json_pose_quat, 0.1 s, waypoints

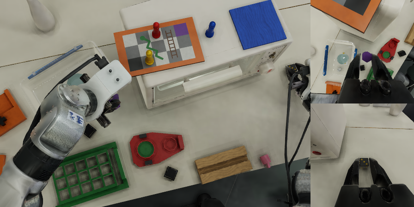R 367 -377 19, 86 5 -51, 6 -100 0, 20. L 347 58 146, 25 -39 -88, -89 -46 -5, 20. Camera 142 16 819, 25 -5 -97, -21 -98 0
{"right": {"position": [0.367, -0.377, 0.019], "rotation": [0.014, -0.869, -0.024, -0.494], "gripper": 0.020}, "left": {"position": [0.347, 0.058, 0.146], "rotation": [0.106, 0.826, -0.510, 0.215], "gripper": 0.020}}

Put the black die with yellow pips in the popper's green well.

{"right": {"rotation": [0.013, -0.870, -0.019, -0.492], "gripper": 0.000}, "left": {"position": [0.376, 0.095, 0.149], "rotation": [0.095, 0.864, -0.434, 0.238], "gripper": 0.000}}
